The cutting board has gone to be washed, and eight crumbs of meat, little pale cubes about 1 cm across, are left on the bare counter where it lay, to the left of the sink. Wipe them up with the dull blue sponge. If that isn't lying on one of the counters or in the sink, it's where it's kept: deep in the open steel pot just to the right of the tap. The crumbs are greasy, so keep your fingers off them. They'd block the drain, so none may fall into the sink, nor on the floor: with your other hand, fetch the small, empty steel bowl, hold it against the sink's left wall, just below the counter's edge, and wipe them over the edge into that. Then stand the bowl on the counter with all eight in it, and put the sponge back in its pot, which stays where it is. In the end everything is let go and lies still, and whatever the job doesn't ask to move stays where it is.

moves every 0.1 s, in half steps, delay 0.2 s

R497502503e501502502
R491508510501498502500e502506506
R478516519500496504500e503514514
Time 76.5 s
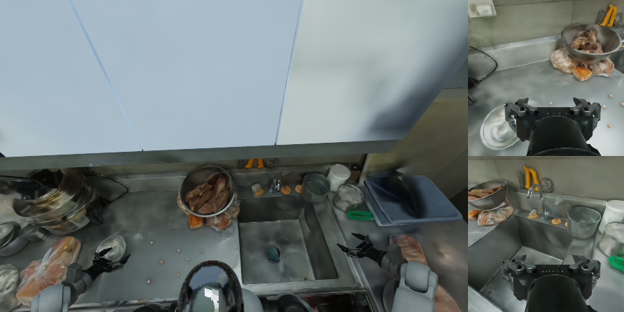C546 R634749352457558569586503551102e618720226 L370749335523560577596500471102e386714195

R467524530500494506500e506520521
R455530539500492506500e507524529
R443534546499490509500e509528535
R429534554499488509500e510530543
R420534559499486509500e511532550
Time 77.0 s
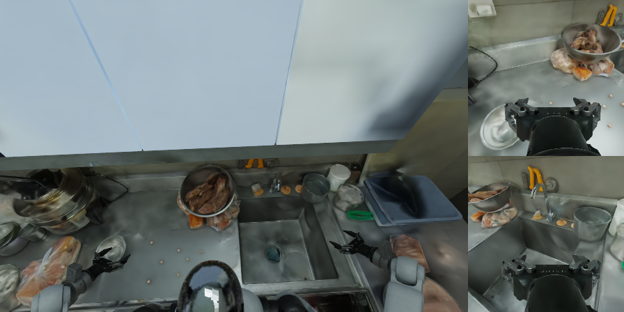C546 R628754357452556567584507554102e619723229 L370749335523560577596500471102e386714195

R410534561498484507500e511530556
R404532563498484505500e513526561
R397528561497482503500e513522566
R395524560496480501500e513518572
R393520557497478499500e514512574
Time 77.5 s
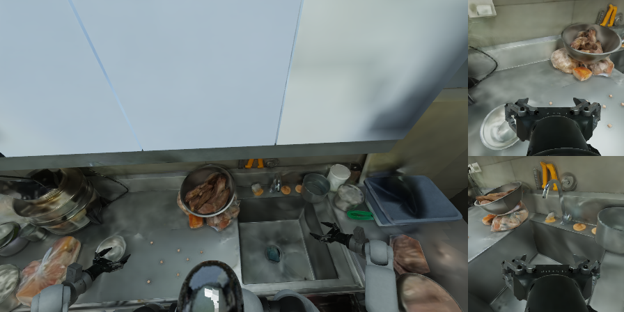C546 R605764373439553559575514564102e622731244 L370749335523560577596500471102e386714195

R397518551499480496500e513504572
R402516545498480494500e513496572
R409516537496480491500e513490572
R421514533496482489500e512484568
R431514527497484486500e512478564
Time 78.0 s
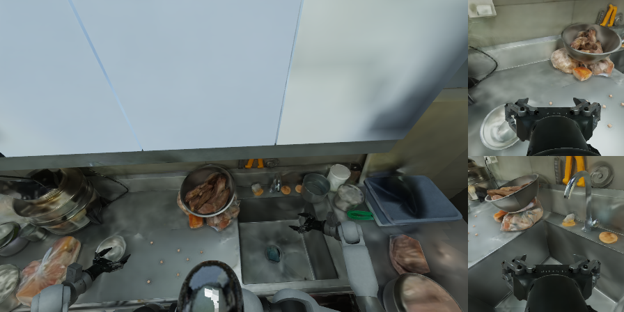C546 R582769385432556547564515575102e625733260 L370749335523560577596500471102e386714195

R444516522498484484500e512472558
R456516515497486482500e511468551
R471516513497490482500e511466545
R482516509497492482500e510464537
R492518507497494482500e508464531
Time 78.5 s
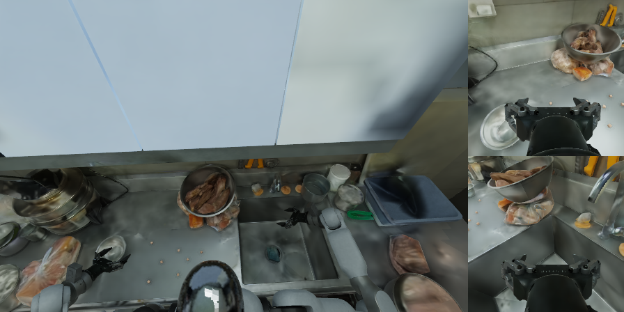C546 R565774391434567535554510583102e628727276 L370749335523560577596500471102e386714195

R502516506497494482500e508464527
R508516503497496482500e508466521
R514512503500498483500e506468515
R515510501499500486500e505472509
R517510500498500488500e505476507
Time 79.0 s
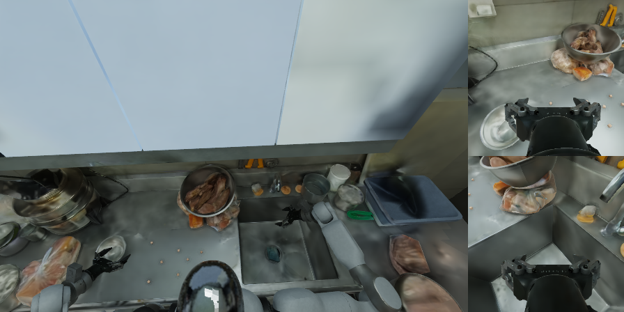C546 R564779393444577530552504585102e630719283 L370749335523560577596500471102e386714195

R515508501499500492500e504482505
R513506501502500493500e503486501
R509504501e502492499
Re500496500
hold
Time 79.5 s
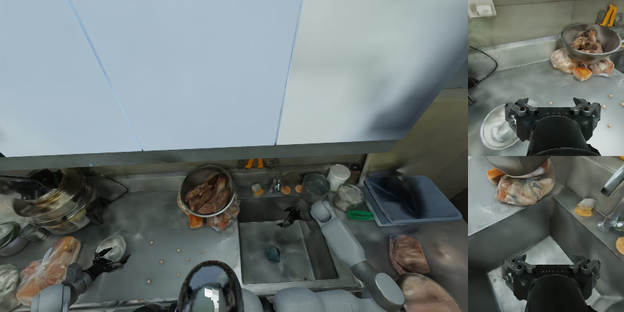C546 R567781393450582529552501585102e631714285 L370749335523560577596500471102e386714195

hold
hold
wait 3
R502504493497510499486 L497502499500502500460
R502508489496520500486 L493504498499504503460
R499512481494520500489 L488508496497504503460e487450499
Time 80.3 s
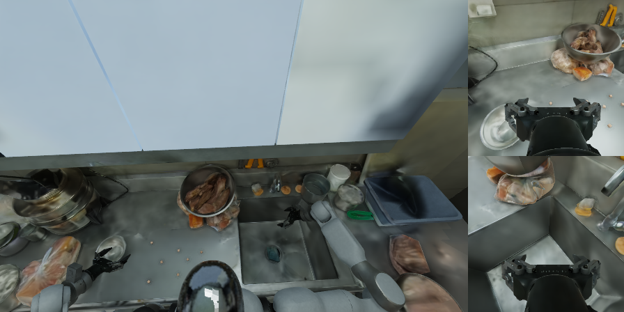C546 R568781393451582530553500585101e631713284 L370749335523560577596501470098e385713195

R499512481494520502500 L485510495499506503477e487438499
R499510486496518501500 L480514493498508505489
R501510487496514500500 L480512493498508505500
R499508487496512500500 L478512493498508505500
R502508489497512499500 L476514492498508505500
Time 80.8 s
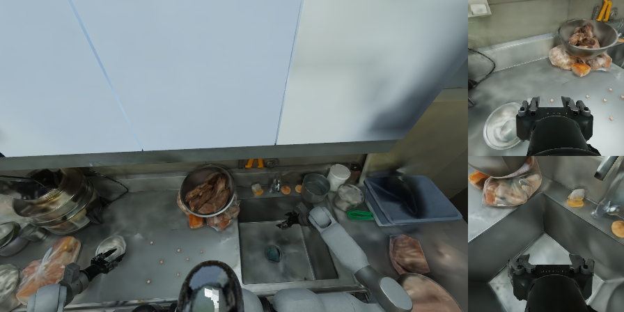C546 R568783390456582536568504574088e633709280 L367751335526561575594503465051e383705196

R500508489497512499500 L473518491496510506500
R500508489496512501500 L470520490496512506500
R500508489496512501500 L469520491497512508500
R501508491497512499500 L468520489497512508500
R500508489496510500500 L470520490496514506500e482512520
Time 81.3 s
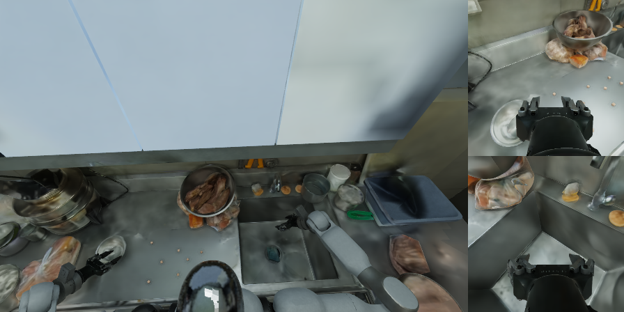C546 R568785388460583539576507565088e633703278 L361755333530564571589508455051e378703199

R498506490496510500500 L468520489496512506500e482516520
R501506491496512500500 L467516493498512507500
R498506488496514500500 L469518491498512507500
R499508487496516500500 L470520490497512508500
R499508486496516500500 L470520488497512508500
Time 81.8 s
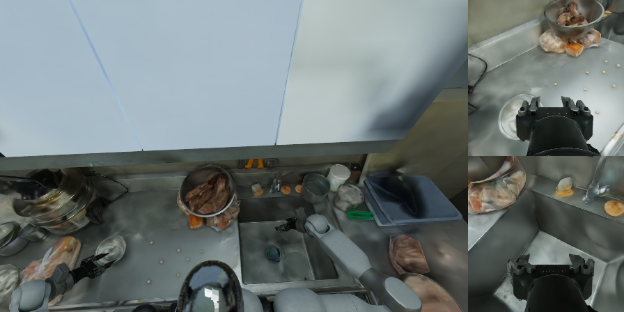C546 R568787386464584541583508556088e634700277 L354759330534568565582513444051e373703204

R499514481494526500500 L470518490497512508500
R499518477492534501500 L468520489496512506500
R495524470491534504500 L470520490496512506500
R496528467491536504500 L468522489497512508500
R498550467490540502500 L470520488497512508500
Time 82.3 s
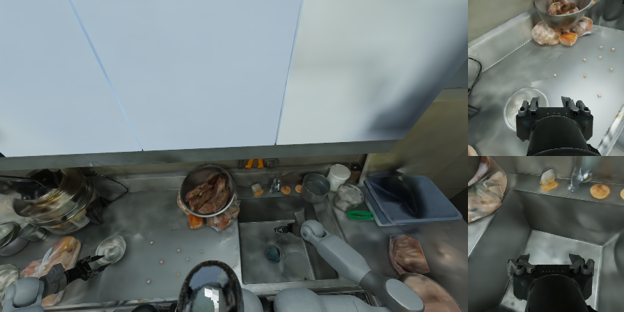C546 R569790382474585545594511533088e634699276 L347764328537572559574516434051e369702209

R495568465490540502500 L470520488496512506500
R489594466490532502500 L470520490496512506500
R492610473493524503500 L470520490497510508500
R495630481493514503500 L475516490496510506500
R503642486494506500500 L477514490496510506500
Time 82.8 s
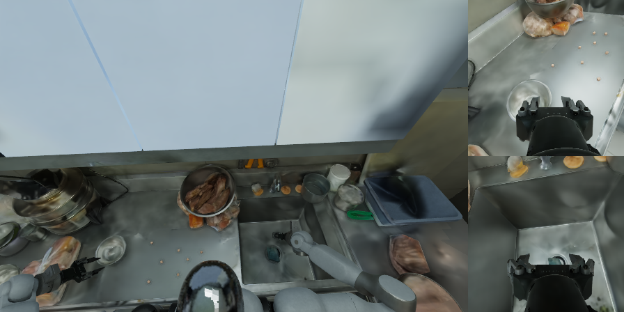C546 R569805376487588546599515499088e633703280 L340768326538576553564520426051e365701215

R501648491 L478514493498508505500
R503650492 L482514492497506503500
R503642492 L486512492497506503500
R505632492e468564540 L487510494499506503500
R504600494e474548532 L489508494499504503500
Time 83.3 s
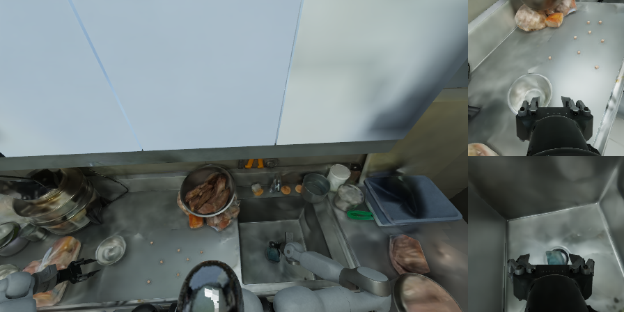C546 R568835375489588545599516495088e629717289 L335771324539578548558521421051e362700219

R507572495 L490508495499502503500
R503536501 L495504498
R502516495
R499504498
hold
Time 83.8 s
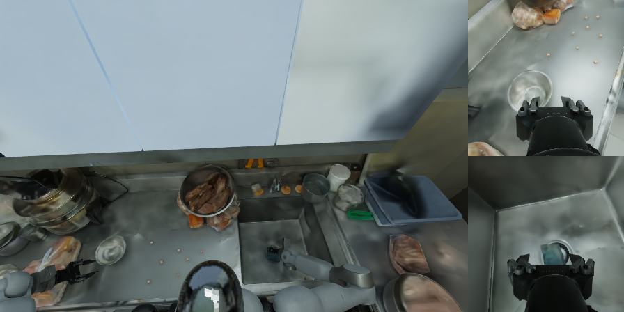C546 R569857374489589544599515494088e624728296 L333772324538580547555521419051e361700220

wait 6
R503522497500498500500 L507518508500502500494
R505542492500496500500 L515534516500500500494
R508574486499494498500 L524552527
R507592491499492498500 L531562535
R505588502499494498500 L533562536
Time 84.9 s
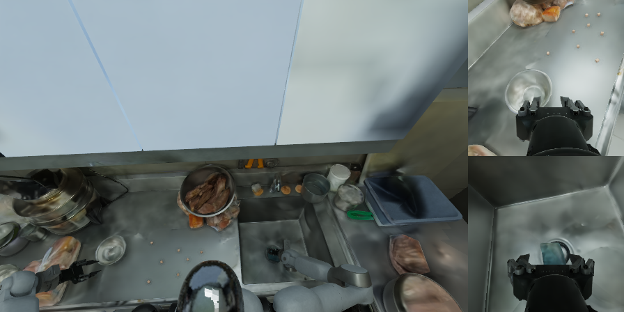C546 R569863374488589544599516496088e622731297 L334778326538580547555521419046e361700221

R506576515 L529554531
R501558523 L523542525
R499548520 L519532521
R504526511 L511516513
R504508500 L504504505
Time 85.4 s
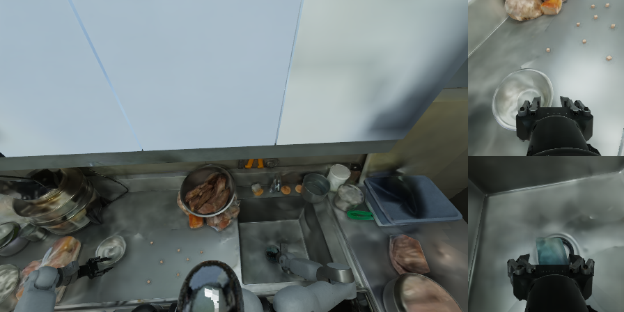C546 R568881376486589544599515500088e614742301 L341791333538580546554521419045e358700226

R504502499
hold
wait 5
R502500499498500501460 L500500500500500500460
R502500499498500501460 L500500500500500500460
R501498502500500500460 L500500500500500500466
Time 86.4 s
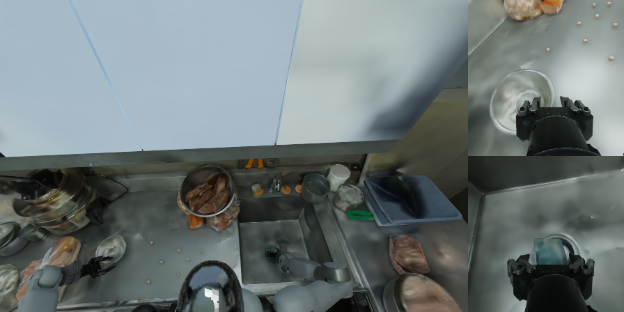C546 R568884377487589544599515500083e612744303 L342793334538580547554521419040e358701227

R501498504500500500461 L500500500500500500486
R501498502500500500472
R501498502500500500480
R500498500500500500480
R500498500500500500480
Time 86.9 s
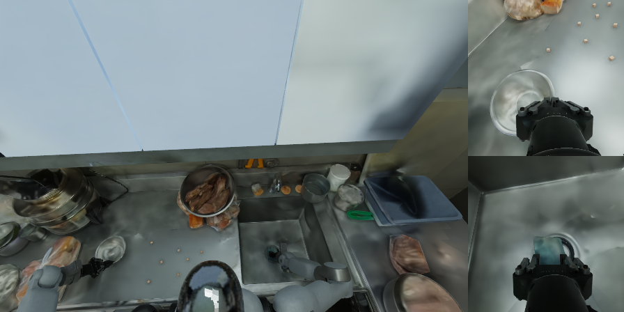C546 R568884377487589543599515500040e613744302 L342793334538580547554521419005e358701227

R500474500 L500488500
R498450501 L500474500
R497412503502496499490 L506456504500502500496
R493386503503492501490 L512448504500504500496
R491366505502480499490 L536446505500512500496
R491360505501468497490 L555450504500518500496
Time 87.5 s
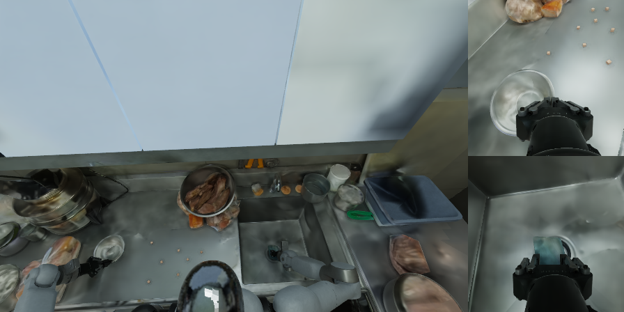C546 R569872376487589543599514501040e618736300 L342787334539580546554520418005e358701226

R492356507502458495490 L576466509502524499496
R493358505504450494490 L585480508503526501496
R493358505504450494490 L589488504500526500496
R498360505502452495490 L592486505500524500496
R495376510503458497490 L592488505500524500496
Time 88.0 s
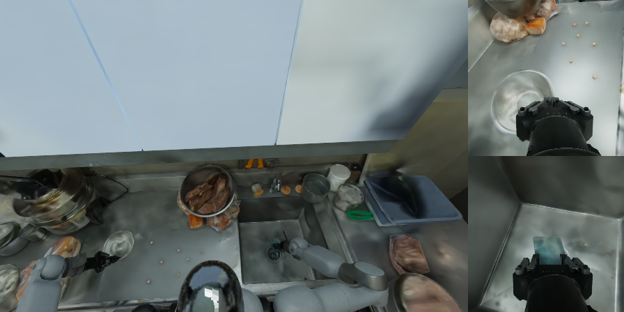C546 R569838376477590536593509536040e629715293 L358779335546580539539521410005e359700225

R498396511505466496490 L592488505500524500496
R498422507503474497490 L591488503500522500496
R498440505503480497490 L591490501500520500496
R498452505503484497490 L592490501500518500496
R497456503502486499490 L592490501502516499496
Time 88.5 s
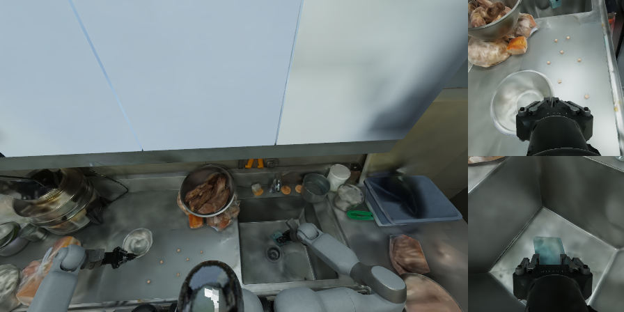C546 R568812376470591528576505564040e632704286 L380776336553580529521520404005e357700227

R498456505502486499490 L592490499502516499496
R498456505501486497490 L591492497500514500496
R494454500501484497490 L593494496500514500496
R493452498501482497490 L592494494500512500496
R483440496501474497490 L592496494500510500496
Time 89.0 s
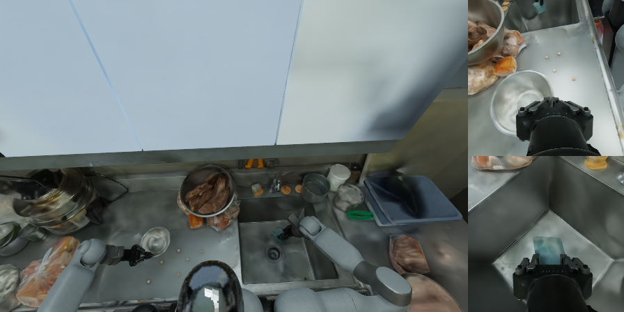C546 R568802376468591524567504574040e633700285 L402774336556580523510521403005e356699231

R476430492500470496490 L591496492500510500496
R443424481499462498490 L593496490500508500496
R417422470497456499490 L593496490500508500496e490508530
R390444459497460503490 L594496487500508500496e490506536
R378468451497464503490 L591494492
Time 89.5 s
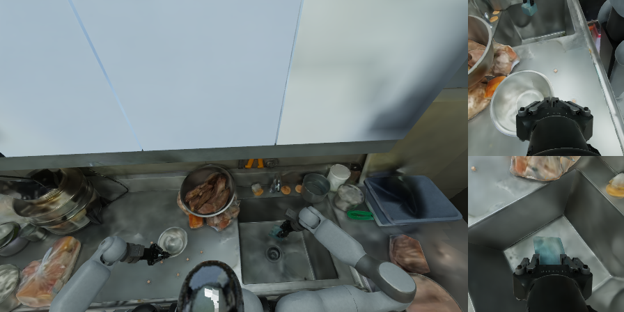C546 R559786372464592514544504590040e632693289 L425773336557580519503521402005e354699237

R374486440495468504490 L593494490
R374492442495470504490 L592494488499506498496
R374496442493470503490 L587494487499508498496
R374496440493472503490e446462598 L580496490
R376500441495472504490 L567496491
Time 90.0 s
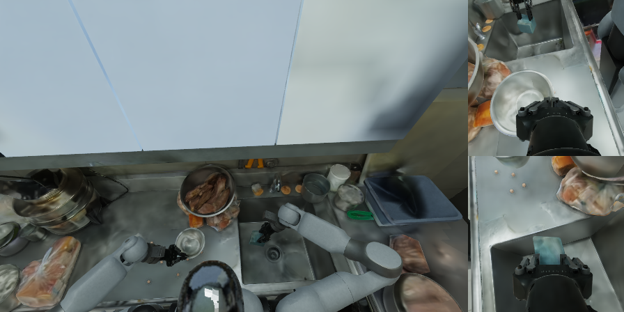C546 R529779360459591499517509598040e626686305 L447772334558580517500521402005e351698250

R379502442495470504490 L558498490
R391526452495476504490 L542498492500504500496
R405548464497482503490e417496590 L533498491
R438566479498492501490e431498570 L516500496
R467572492 L507500495
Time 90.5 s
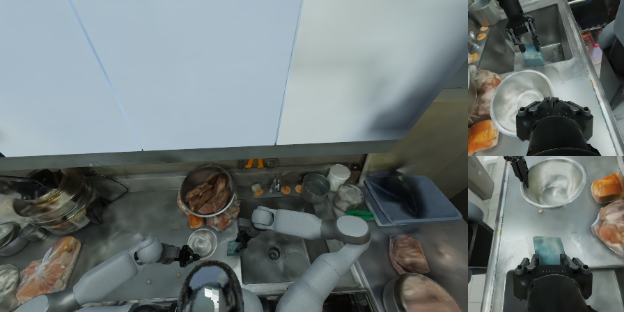C546 R499781347457589485495514599040e611682328 L461771333558580516498521402005e350696263

R488560496
R496544495e470494522
R500524500e478484515
R503508503
R500500504
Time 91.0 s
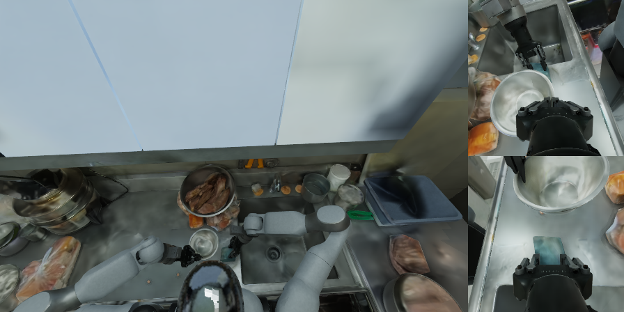C546 R492794344457589484493515599040e600683338 L462771333558580516498521402005e350696265

hold
hold
hold
R498500501500500500532
R498500501500500500532
R500500500500500500526
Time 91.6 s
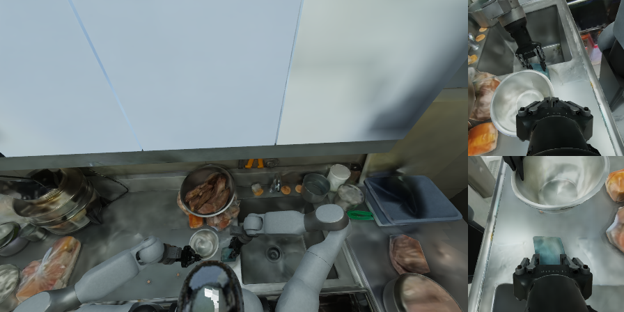C546 R492795344457589484493515599043e599682339 L463771333558580515498521402005e350696265

R500500500500500500509
hold
hold
hold
hold
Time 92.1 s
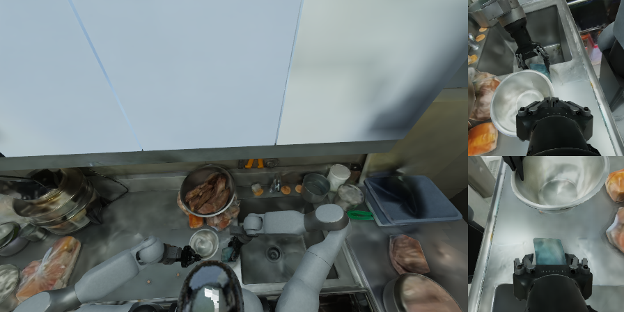C546 R492795344457589484493515599071e599681338 L463771333558580515498521402005e350696265

R510480505
R518460508
R525432514500506500500e517436467
R528414517499512498500e521424455
R517420521501522497500
R500434517501530497500
R492442512501528497500e505456474
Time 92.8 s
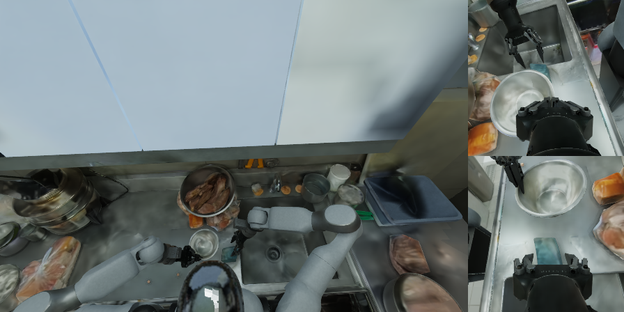C546 R497781348457589486500515599071e603670332 L463771333558580515498521402005e350696265

R490444513504526499500e493446477
R494452513503528497500
R493456509500528496500
R483456511499526498500e475444486
R479460512499526498500e464434490
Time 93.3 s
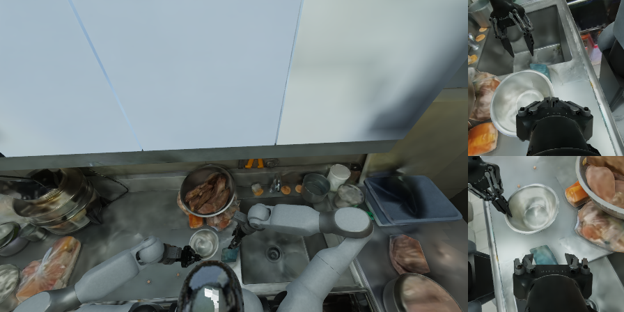C546 R495767352457590499529515595071e604661326 L463771333558580516498521402005e350696265

R475472514499526496500
R469478514499526498500
R456482515498528501500e431440505
R449486518496528501500e415434507
R459498520497522497500
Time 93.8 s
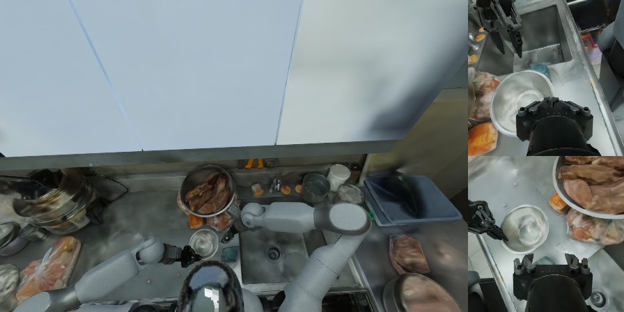C546 R489760356459591507550516585071e597650325 L463771333558580516498521402005e350696265

R460502518496518500500
R473500508498510501500
R492502501e486492501
hold
hold
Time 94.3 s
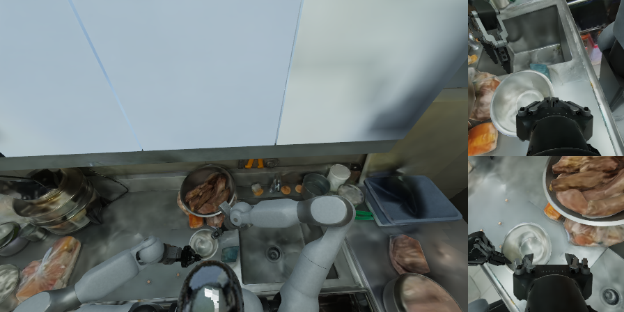C546 R479758360459591512565520573071e581640328 L463771333558580516498521402005e350696265

hold
hold
R491518499500500500469
R486536501500500500469
R484552504497500499477
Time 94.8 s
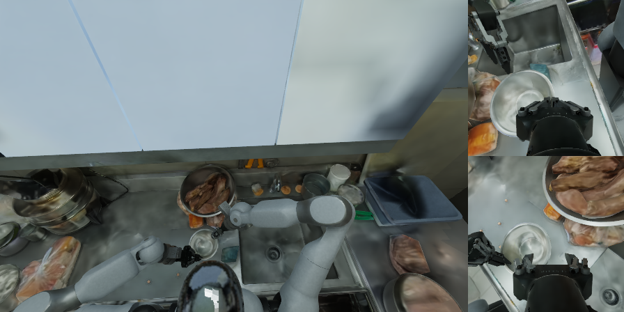C546 R478758360459591512565520573067e580640328 L463771333558580516498521402005e350696265

R484554508499500498493
R484548508
R487544505
R493526505
R499510503
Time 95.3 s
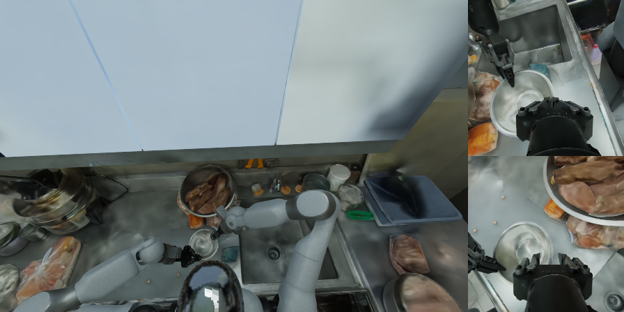C546 R474768360459591512565520573040e574644335 L463771333558580516498521402005e350696265

R500502504
hold
hold
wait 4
R500500500500500500460
R500500500500500500460
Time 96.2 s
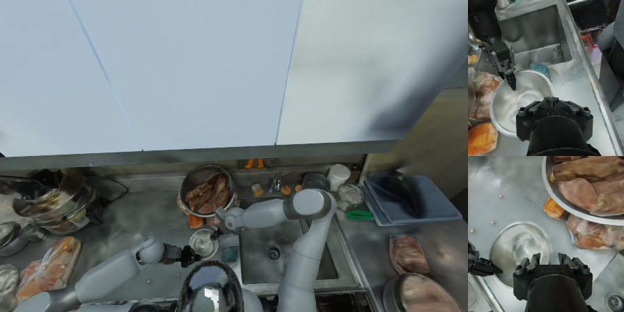C546 R473772361460591512565519573040e572646338 L463771333558580516498521402005e350696265

R500500500500500500471
R500500500500500500491
R503500501500500500495
R503500501500500500495
R502500499500500500495
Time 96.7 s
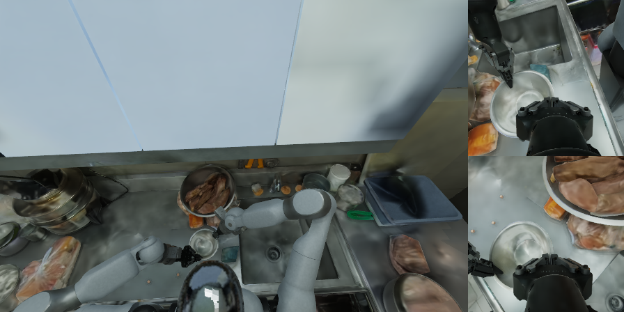C546 R473772361459591512565520573005e572646338 L463771333558580516497521402005e350696265

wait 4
L498502501500500500540
L498502501500500500540
L498500501500500500540
L500500500500500500534
L500500500500500500521
L500500500500500500511
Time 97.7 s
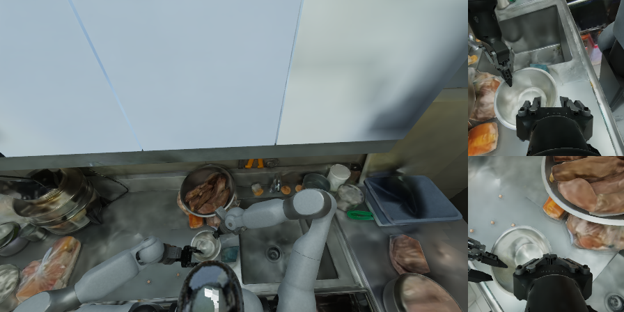C546 R474772361460591512565519573002e572646338 L463771333558580516497521402048e350696265

hold
hold
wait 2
L490486497
L481474495
R525498497500504500498 L473458498
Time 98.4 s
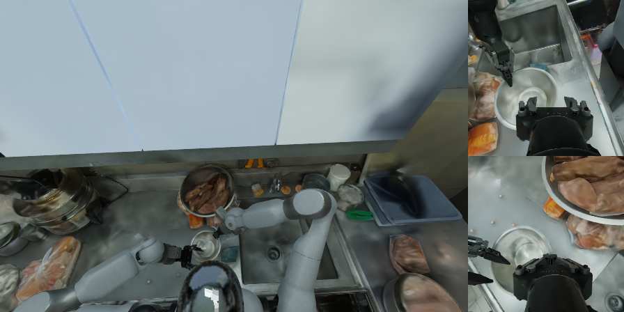C546 R474772361460591512565519573002e572646338 L463771333558580516497521402064e350696265

R550496491500506500498 L470450495
R590496484500512500498e588502457 L475456497
R616494478500516500498e613506437 L481466496
R631494473499518498498 L496486501500500500500
R637492471499518498498 L507500508497500499500
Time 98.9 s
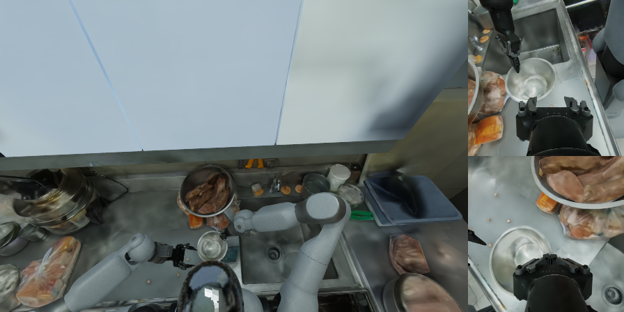C546 R486771359460590514569520569002e585647330 L455762331558580515498520402064e350698256

R639490472500518500498 L515510511494500500500
R637490471498518501498 L517516515490500502500
R621492474498518501498 L522518517489500500500
R607494478501516502498 L523520521489498500500
R590502482501514502498e551536382 L528526521485498499500
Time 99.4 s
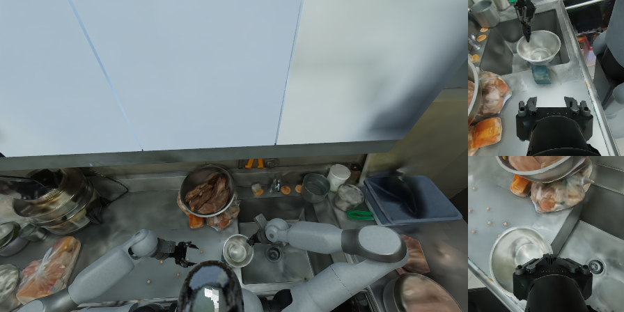C546 R521769352464591520579519558002e614652302 L458763333558581511497516401064e350696264

R572508487501512502498e519506411 L532528526483500500500
R567520489500510500498 L531530531483500500500
R556528489500508500498 L532530533483498500500
R544538492500506500498e481460496 L529530530484498502500
R536546494500506500498e437396554 L528526528486498501500
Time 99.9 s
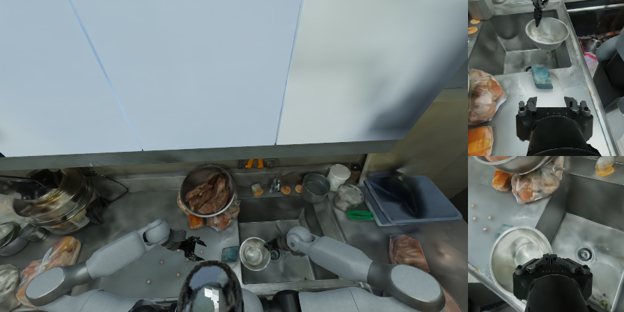C546 R541771348465591524584520550002e625659279 L467769339558581500498502400064e352692285

R538580492496506495498 L527522526487498501500
R537608486495504493498e503530574 L522522524489500500500e527478558
R515612490 L519518521491500499500e525474548
R504610494 L512516521492498501500
R499602498 L512510515494498500500
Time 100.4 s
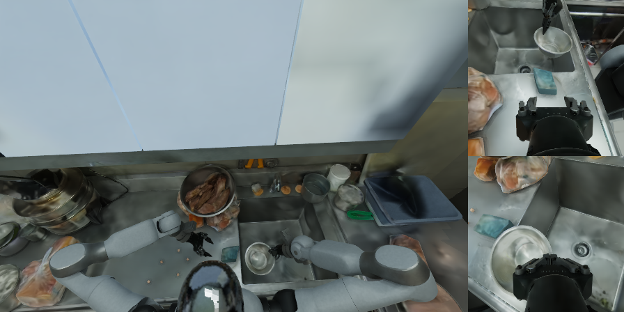C546 R548789347466591526586519547002e621654289 L474775344558581490498490401064e359690302

R499594498 L510508509
R489568498 L504504505e510480515
R477546496e499550537 Le509474512
R482522498e499530520
R496510500
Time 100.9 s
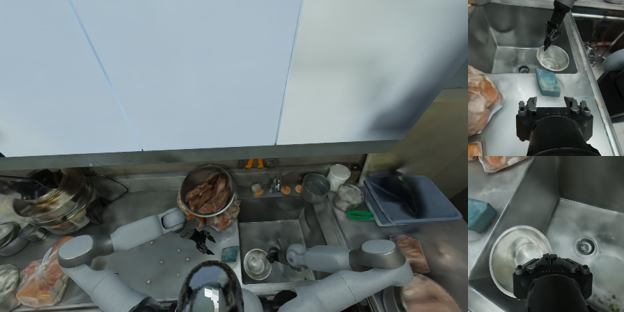C546 R546810347466591525587520546002e626674301 L476777347558580488499486401064e362687308

R504504505
R504502505
R504500505
R503502503
hold
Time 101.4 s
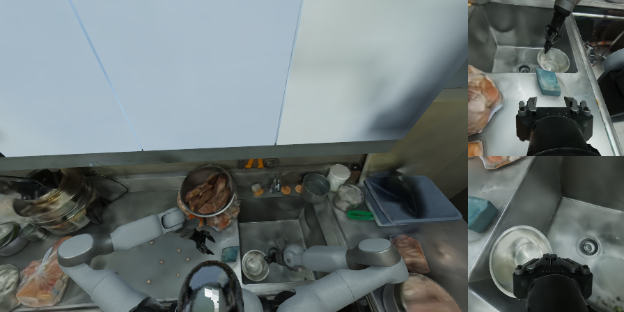C546 R544812346466591525586520546002e626677303 L476777347558580488499486401064e363686308

hold
hold
hold
L519516499498496501524
L538532498498494501524
L558554488498494501517
